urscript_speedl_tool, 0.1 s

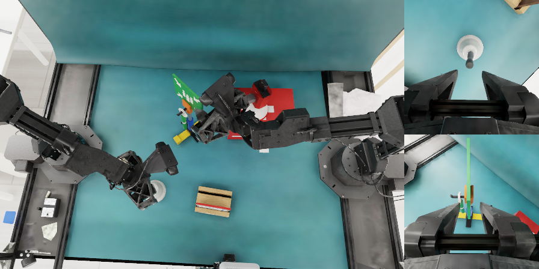R 3 694 329, -55 59 59, 73 -1 68, 32. L -164 831 152, 9 99 4, 46 0 -89, 35. Camera 988, 0 94 34, 100 0 0

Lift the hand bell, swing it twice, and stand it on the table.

speedl(in_tool([-0.051, -0.080, -0.202, 0.00, 0.00, 0.00]), a=5) # right
rq_move(127) # right
speedl(in_tool([0.000, 0.000, 0.000, 0.00, 0.00, 0.00]), a=5) # left
rq_move(120) # left
